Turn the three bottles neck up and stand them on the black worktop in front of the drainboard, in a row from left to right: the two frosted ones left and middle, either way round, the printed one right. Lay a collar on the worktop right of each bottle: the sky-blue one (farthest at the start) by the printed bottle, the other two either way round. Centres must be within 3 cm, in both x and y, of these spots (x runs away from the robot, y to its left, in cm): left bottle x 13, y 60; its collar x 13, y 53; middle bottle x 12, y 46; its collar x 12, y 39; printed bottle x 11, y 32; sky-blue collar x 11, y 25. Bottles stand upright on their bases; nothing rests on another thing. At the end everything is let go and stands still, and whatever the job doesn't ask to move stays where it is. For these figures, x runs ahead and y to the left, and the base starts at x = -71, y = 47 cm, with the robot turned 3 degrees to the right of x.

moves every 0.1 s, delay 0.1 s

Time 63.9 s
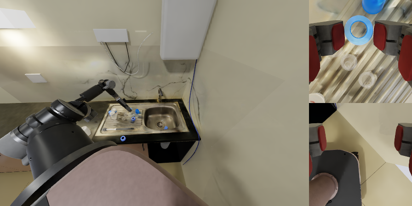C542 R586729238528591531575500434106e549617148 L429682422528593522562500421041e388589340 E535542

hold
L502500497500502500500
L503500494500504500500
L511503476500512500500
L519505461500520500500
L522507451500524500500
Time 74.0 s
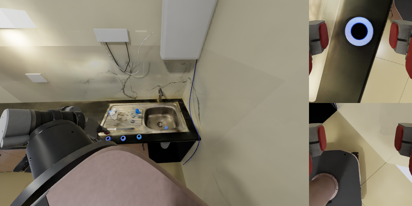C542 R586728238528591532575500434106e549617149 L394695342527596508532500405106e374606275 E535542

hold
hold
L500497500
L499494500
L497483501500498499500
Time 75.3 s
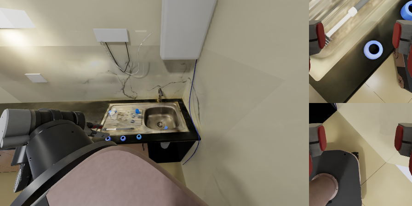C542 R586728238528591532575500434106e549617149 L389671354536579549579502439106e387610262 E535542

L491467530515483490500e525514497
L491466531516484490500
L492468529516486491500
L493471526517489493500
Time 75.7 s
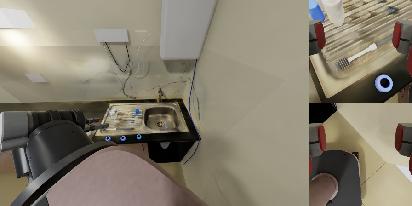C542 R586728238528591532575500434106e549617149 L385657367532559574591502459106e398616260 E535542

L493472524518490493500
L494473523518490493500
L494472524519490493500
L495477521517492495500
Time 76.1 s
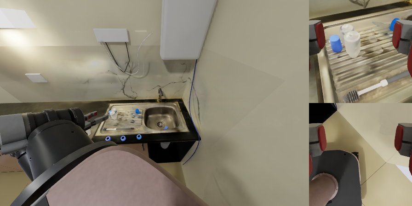C542 R586728238528591532575500434106e549617148 L383645377525533591596503472106e410620262 E535542

L496481518514494496500
L498488511508496497500
L499495504503498499500
hold
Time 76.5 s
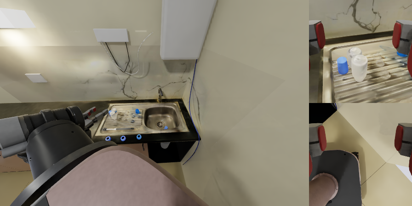C542 R586728238528591532575500434106e549617148 L382641381521523595597502478106e415622265 E535542

hold
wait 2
R499507500e499507501 L500508500e500507500
R500514500e499514501 L500514500e500514500
R500517500e500518501 L500518500e500518500
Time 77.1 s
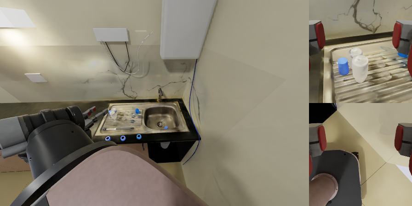C542 R586730238528591532575500434106e549619148 L382642381521522595597502478106e416624265 E535542

R500517500e500518501 L501518500e500518500
R500518500e500518501 L501518500e500518500
R500518500e500518501 L500518500e499518500
R500518500e500518501 L500518500e499518501
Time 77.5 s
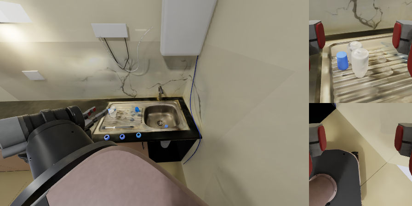C542 R587732240528591531575500434106e548620151 L383644385522522595597502477106e416625268 E535542

R500518500e500518501 L500518500e499518501
R500518500e501518501 L500518500e499517500
R500518500e501518501 L500518500e499517500
R500518500e500518501 L500518500e499518500
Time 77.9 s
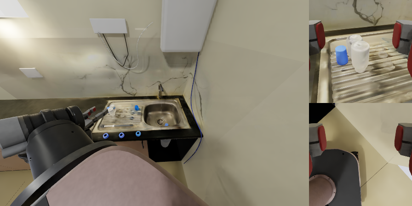C541 R587727244527591532576500435106e550615155 L381639386520522595598502479106e417620270 E535542

R500518500e500519501 L500518500e499518500
R500518500e500518501 L500518500e499518500
R500518500e500518501 L500518500e499518501
R500517500e500518501 L500517500e499518501
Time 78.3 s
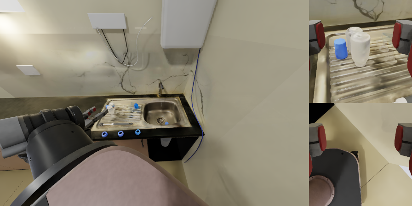C542 R584731238528591531575500434106e546619149 L380643382521522595597502478106e414624266 E535542

R500517500e500518501 L500517500e499518500
R500518500e500518501 L500518500e499518500
R500518500e500518501 L500518500e499518500
R500518500e500518501 L500518500e499518500
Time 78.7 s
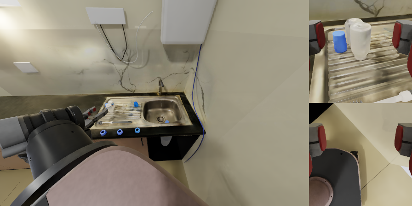C542 R587727241528591531575500434106e549615151 L382639384521522595598502478106e416620268 E535542

R500518500e500518501 L500518500e499518500
R500518500e500518501 L500518500e499517500
R500512500e500512501 L500512500e499511500
R500505500e500506501 L500506500e499506501
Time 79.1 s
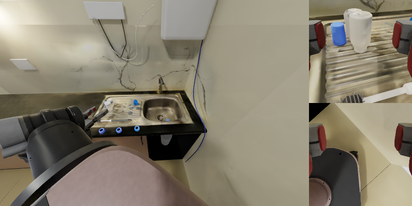C542 R584727241527591532576500435106e547614152 L379638384521522595598502478106e414619268 E535542

R500502500e500504501 L500503500e499504501
R500503500e500505501 L500503500e499504500
R500503500e499506501 L500503500e499505499
R500503500e499506501 L501503500e499506499
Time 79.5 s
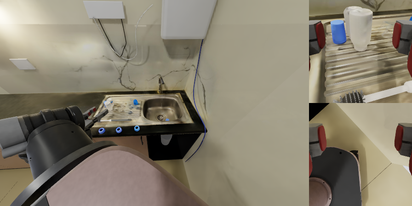C542 R584727241527591532575500434106e547615152 L379639384521522595598502478106e414619268 E535542

R500504501e500505501 L500504500e499505500
R500503500e500504501 L500503500e499503500
R500502500e499504501 L500502500e499504500
R500502500e499505501 L500503500e499505500
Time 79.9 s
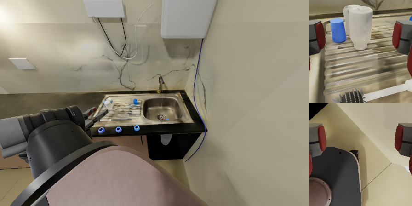C542 R589725238527591532576500435106e553613149 L383637380520522595598502479106e419618265 E535542

R500503500e499506501 L500503500e499506499
R500504500e500505501 L500504500e499504499
R500503500e500504501 L500503500e499503500
R500503500e499505501 L500503500e499504500
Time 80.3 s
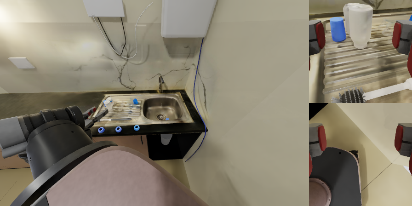C542 R588725238527591532576500435106e553613149 L383637380520522595598502479106e419618265 E535542

Re499504501 Le499504500
Re499504501 Le499504499
Re499504501 Le499504499
Re498504501 Le499504499
Re498504501 Le499504499
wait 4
L501501502
L501502504
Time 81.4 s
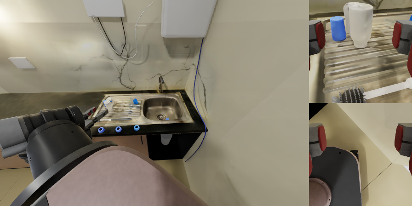C542 R589725238527591532576500435106e553613149 L384638381520522595598502479106e419618266 E535542

L504508515500500500493
L507513524500500500493
L510515530501500499487
L510516533500500499490
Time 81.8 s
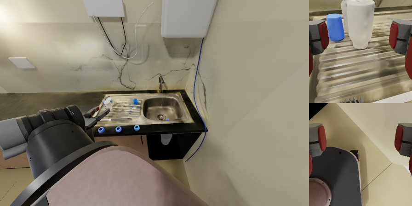C542 R589725238527591532576500435106e553613149 L386642389520522596598502479082e421619270 E535542

L509512530
L508509526
L506506519
L504503515
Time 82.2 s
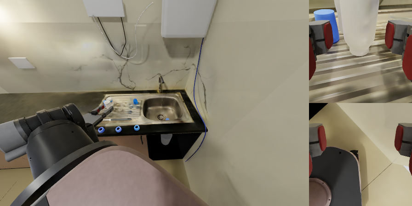C542 R589725238527591532576500435106e553613149 L389647400520522595598501479086e422621277 E535542

L502501508
L501501503
L500501501500500500487
L500501500500500500487
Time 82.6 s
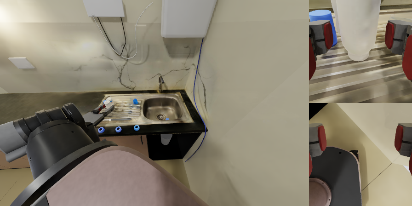C542 R589725238527591532576500435106e553613149 L389647402520522595598501479068e422621278 E535542

L500501500500500500487
L500500500500500500487
L500500500500500500487
L500501500500500500487
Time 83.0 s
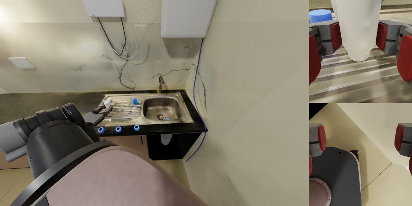C542 R589725238527591532576500435106e553613149 L389647402520522595598501479039e422621278 E535542

L500501500500500500487
L500500500500500500487
L500500500500500500489
L500501500500500500491
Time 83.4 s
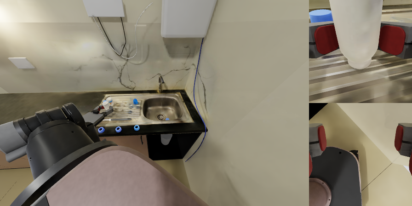C542 R589725238527591532576500435106e553613149 L389647402520522595598501479018e422621278 E535542

L501501500500500500492
L500500500500500500495
L500500500500500500495
L500493500500500500495
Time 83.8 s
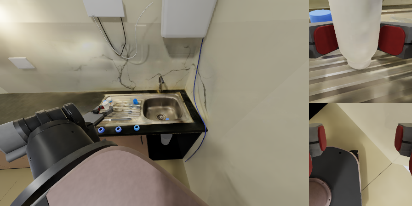C542 R589725238527591532576500435106e553613149 L389647402520522595598501479018e422621278 E535542

L500486500
L500478500
L500473500
L500480500
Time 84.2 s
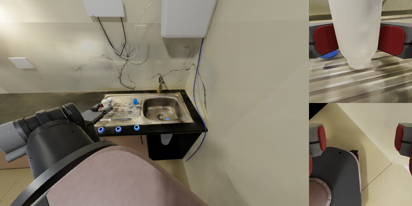C542 R589725238527591532576500435106e553613149 L390637403520522595598501479018e422621278 E535542

L500487500
L500494500
hold
hold
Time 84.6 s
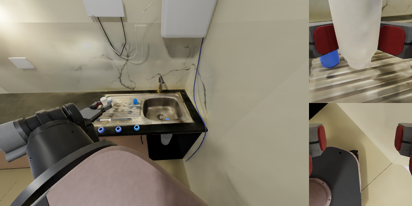C542 R589725238527591532576500435106e553613149 L390634403520522595598501479018e421621278 E535542

hold
L500500498500500497490
L500499497500499494490
L502494488500496479490
L504490480499494464490
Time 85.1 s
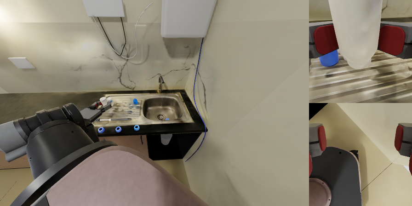C542 R589725238527591532576500435106e553613149 L390633400521518596597485481018e422621277 E535542

L503489474498494454490
L504486472498494449490
L504486471497496448490
L504487471497498448490
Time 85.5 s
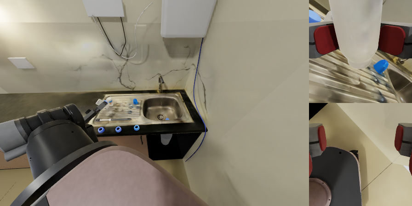C542 R589725238527591532576500435106e553613149 L392627389523505597560421490018e424619270 E535542

L504488471496500449490
L505488470496502448490
L511494466495503448490
L517502462494504449490
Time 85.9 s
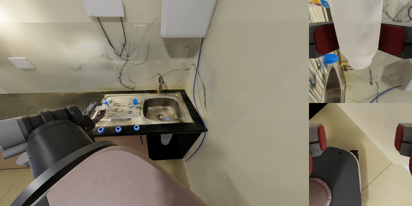C542 R589725238527591532576500435106e553613149 L396622375524492597484401496018e427616262 E535542

L524511456493505449490
L530517452492506449490
L532520451491507448490
L531521452492508449490
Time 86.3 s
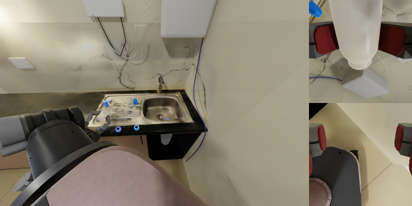C542 R589725238527591532576500435106e553613149 L408627355524484596419443511018e431612253 E535542

L522525466493506458490
L513529478493503465490
L506524490496501479490
L501518498498500492490
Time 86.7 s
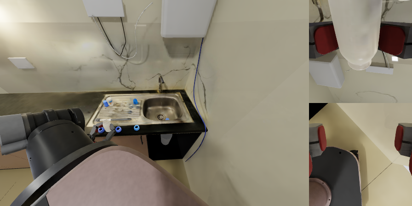C542 R589725238527591532576500435106e553613149 L415639344520481596402493519018e428611251 E535542

L500510501500501497540
L500505500500500499540
L500502500500500500540
L500501500500500500540
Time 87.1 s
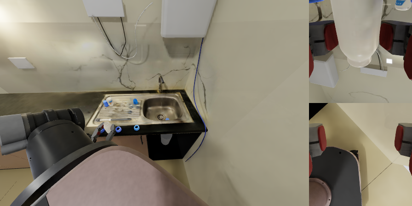C542 R589725238527591532576500435106e553613149 L415641344520481596402495519073e426612252 E535542

L500500501500500500540
L500500500500500500522
L500500500500500500507
hold
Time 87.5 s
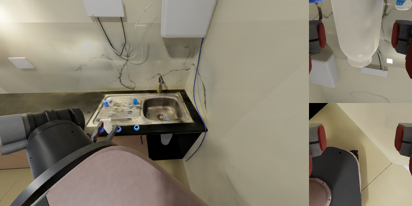C542 R589725238527591532576500435106e553613149 L415641344520481596402495519106e426612252 E535542

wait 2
L500500497
L499499494
L495495481500499502500
L492491469501499504500
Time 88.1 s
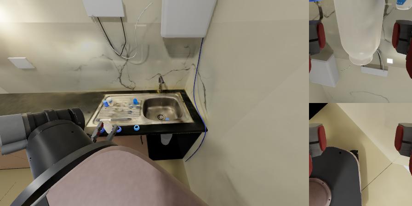C542 R589725238527591532576500435106e553613149 L415639341520481596402494520106e425611251 E535542

L487493467503494517500
L482494469505489530500
L479496474505487541500
L477498477505484548500
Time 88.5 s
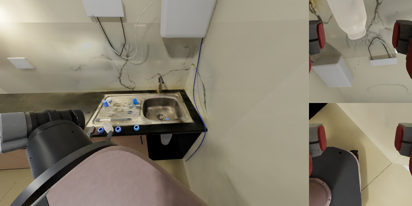C542 R589725238527591532576500435106e553613149 L407636326513482598417444500106e420609248 E535542

L472500484504486550500
L466501490502488551500
L463501493500489551500
L461501495499490551500
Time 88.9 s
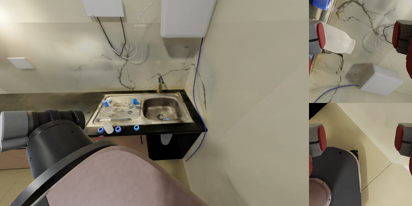C542 R589725238527591532576500435106e553613149 L394636322507486599473404489106e415608247 E535542

L460501496498492551500
L459501497498493551500
L456501502495493552500
L453501508492492552500
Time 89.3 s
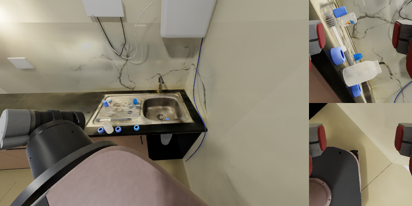C542 R589725238527591532576500435106e553613149 L376637322503496600552415495106e411606246 E535542

L452500512490493553500
L451500515488494551500
L454500515487496546500
L459501513487497541500
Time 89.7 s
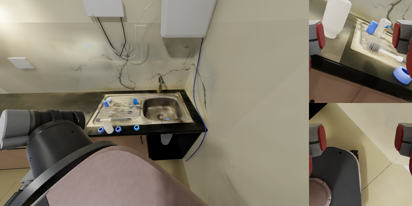C542 R589725238527591532576500435106e553613149 L352638328490513599598484512106e415607246 E535542

L476500509492499525500
L491499504497500510500
L497500502499500504500
hold
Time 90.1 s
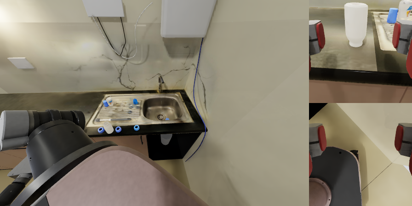C542 R589725238527591532576500435106e553613149 L348638329486517598599501514106e416608247 E535542

hold
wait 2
L499501502
L499502504
L496507515500500500493
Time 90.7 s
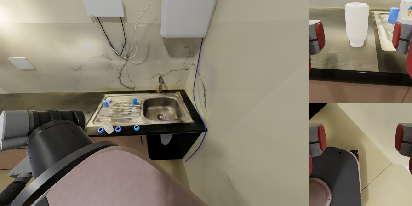C542 R589725238527591532576500435106e553613149 L347638330486517598599502514106e416609248 E535542

L493511525499500500493
L493513533500500500488
L493514535500500499487
L495511532
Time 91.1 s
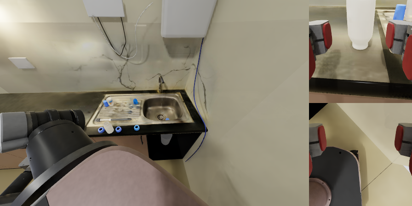C542 R589725238527591532576500435106e553613149 L343644344485518597599502514085e415612253 E535542

L496507529
L497504521
L499503515
L500502508
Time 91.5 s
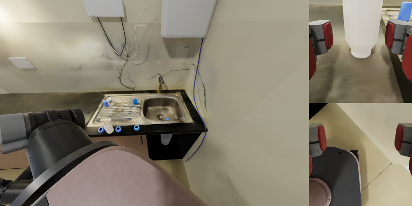C542 R589725238527591532576500435106e553613149 L342646352486518597599502514086e414614257 E535542

L500501503
L500500501500500500487
L500500501500500500487
L500500500500500500487
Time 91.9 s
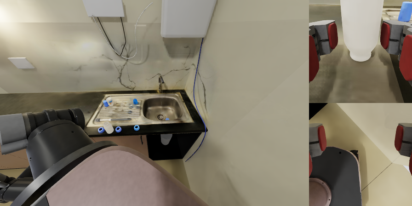C542 R589725238527591532576500435106e553613149 L342646353486517597599502514072e414615258 E535542

L500501500500500500487
L500501500500500500487
L500500500500500500487
L500500500500500500487
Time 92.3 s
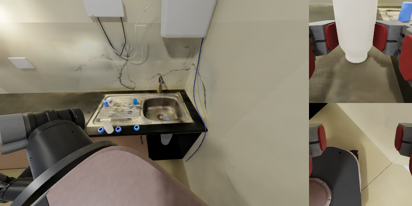C542 R589725238527591532576500435106e553613149 L342646353486517597599502514037e414615258 E535542

L500500500500500500487
L500500500500500500487
L500501500500500500487
L500501500500500500488
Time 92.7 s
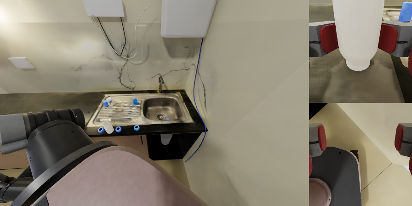C542 R589725238527591532576500435106e553613149 L341646353485517597599502514016e414615258 E535542

L500500500500500500493
L500500500500500500495
L500501500500500500495
L500493500
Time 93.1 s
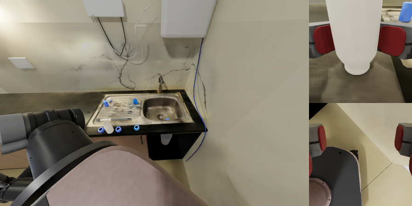C542 R589725238527591532576500435106e553613149 L341646353485517597599502514017e414614258 E535542

L500485500
L500478500
L500473500
L500480500
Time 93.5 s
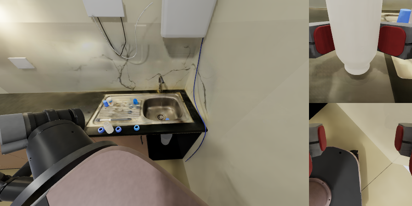C542 R589725238527591532576500435106e553613149 L342636354486517598599501514017e415614256 E535542

L500487499
L500494499
L499499500
hold
